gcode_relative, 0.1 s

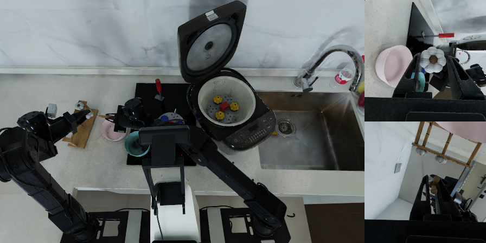R 374 259 345, 32 89 -32, -92 20 -34, 9. L 377 336 376, 68 -66 -33, 8 -38 92, 38. Camera 20 -43 1116, 39 0 -92, -3 -100 -1

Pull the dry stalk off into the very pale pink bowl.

T1 G91 G1 X0.0 Y0.0 Z0.0 A0.0 B0.0 C0.0 S0.0
T2 G91 G1 X0.0 Y0.0 Z0.0 A0.2 B-0.1 C0.3 S0.0
